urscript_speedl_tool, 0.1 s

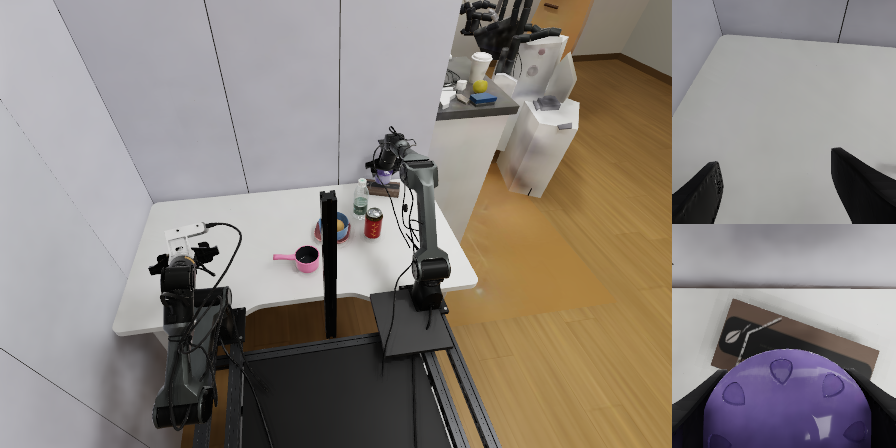R 193 853 1159, -6 92 39, 99 0 15, 70. L -396 704 600, -32 53 78, 92 -2 39, 73. Camera 963, 0 70 71, 100 0 0

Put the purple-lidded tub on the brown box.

speedl(in_tool([0.044, 0.011, 0.070, -0.01, -0.02, 0.03]), a=5) # right
rq_move(183) # right
speedl(in_tool([0.000, 0.000, 0.000, 0.00, 0.00, 0.00]), a=5) # left
rq_move(80) # left
